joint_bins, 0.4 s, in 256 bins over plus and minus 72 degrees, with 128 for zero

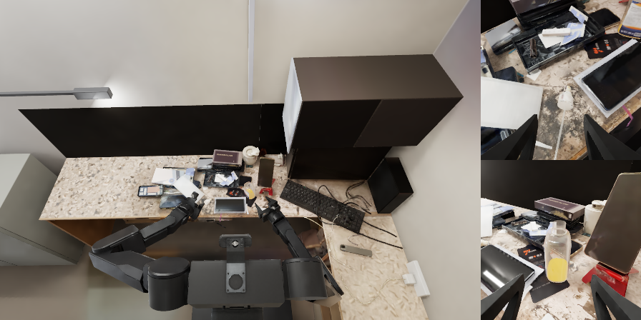R joints -2 24 26 -96 -21 5 4, 438 -118 99, 85 51 -12, 52 -86 2, 64. L joints 37 -54 -73 105 53 18 -20, 440 203 96, 69 -40 -60, -56 -82 -10, 45. Camera -135 -27 1310, 57 1 -82, -1 -100 -2

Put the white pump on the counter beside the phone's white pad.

128 128 128 128 128 128 128 168 128 128 128 128 128 127 128 119
